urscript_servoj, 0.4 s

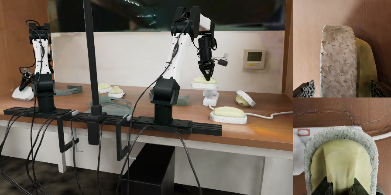R joints -15 125 118 -83 10 81, 402 -378 132, -5 -16 -99, -99 10 3, 11. L joints 38 132 99 -70 -41 -42, 230 582 45, -54 39 -74, 78 -9 -62, 53. Camera -749 -422 288, 93 29 -22, 30 -95 0
servoj([-0.2580, 2.1817, 2.0521, -1.4425, 0.1701, 1.4222]) # right
rq_move(222) # right
servoj([0.6711, 2.3010, 1.7225, -1.2183, -0.7169, -0.7306]) # left
rq_move(102) # left

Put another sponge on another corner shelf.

servoj([-0.2496, 2.1682, 2.0906, -1.4659, 0.1719, 1.4219]) # right
rq_move(242) # right
servoj([0.6689, 2.2742, 1.7231, -1.2147, -0.7089, -0.7121]) # left
rq_move(103) # left
